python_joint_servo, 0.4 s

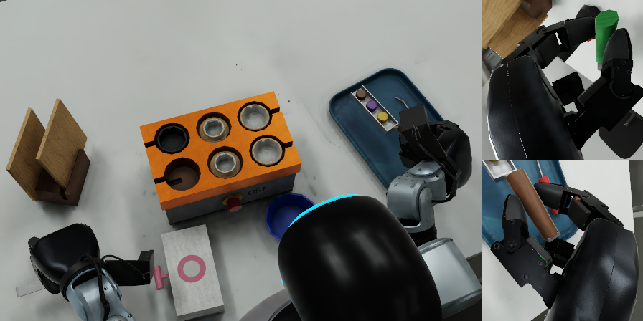R joints -4 -11 -17 -42 -39 92 -1, 245 -299 76, 67 16 -72, 20 -98 -3, 17, tips 13 75 130, 13 95 130, -36 41 63. L joints 7 57 -15 -32 60 41 -29, 246 267 55, 2 26 -97, -100 7 0, 16, tips 5 -77 127, 5 -96 128, -41 -45 60. Camera -69 135 950, 40 -17 -90, -39 -92 0
right.servo_j([-0.066, -0.190, -0.291, -0.738, -0.677, 1.608, -0.012])
right.gripper.move(0.017)
right.move_thumb(0.013, 0.075, 0.130)
right.move_index(0.013, 0.095, 0.130)
right.move_middle(-0.036, 0.041, 0.063)
left.servo_j([0.126, 1.003, -0.256, -0.551, 1.041, 0.713, -0.503])
left.gripper.move(0.016)
left.move_thumb(0.005, -0.077, 0.127)
left.move_index(0.005, -0.096, 0.128)
left.move_middle(-0.041, -0.045, 0.060)

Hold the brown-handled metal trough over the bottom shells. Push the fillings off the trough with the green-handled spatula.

right.servo_j([-0.079, -0.220, -0.278, -0.730, -0.710, 1.608, 0.058])
right.gripper.move(0.000)
left.servo_j([0.119, 1.022, -0.204, -0.570, 0.974, 0.690, -0.530])
left.gripper.move(0.000)
